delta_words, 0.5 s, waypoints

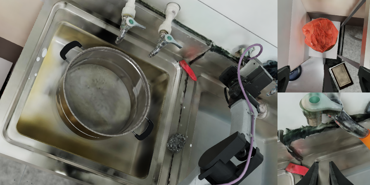R 842 880 490, 40 59 70, 86 2 -50, 13. L -104 746 369, 8 89 45, 99 -1 -16, 90. Camera 1207, 45 83 33, 88 -47 0

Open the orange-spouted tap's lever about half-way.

R left 70 up 70 near 75 tipnear 2 ccw 6 tipright 3 open 76 L right 0
